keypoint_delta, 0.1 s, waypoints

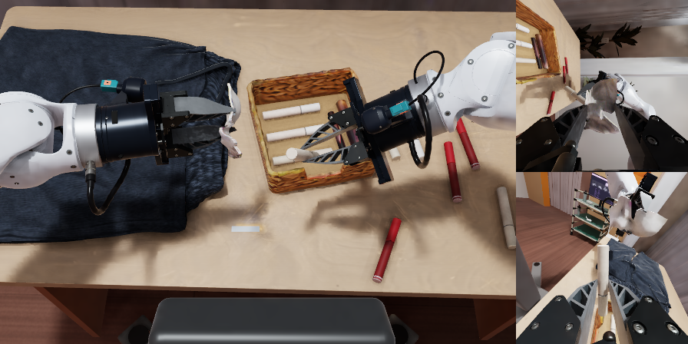R 61 650 388, -88 46 -11, -29 -34 89, 14. L -44 581 388, 99 8 14, 8 -100 1, 38. Camera 851, -1 88 48, 100 1 0

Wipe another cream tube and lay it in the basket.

R488514504478454509490468487 L514500502497538497504462498
